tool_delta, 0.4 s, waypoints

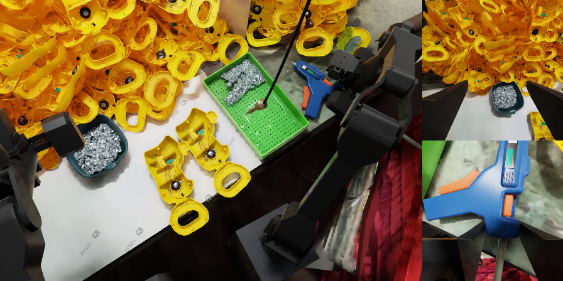R 320 836 418, -28 95 12, 53 4 85, 40. L -310 556 201, -33 64 70, 90 0 43, 86. Camera 852, 0 95 32, 100 0 0

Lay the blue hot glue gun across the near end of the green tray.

R520505445500500500486 L500500500
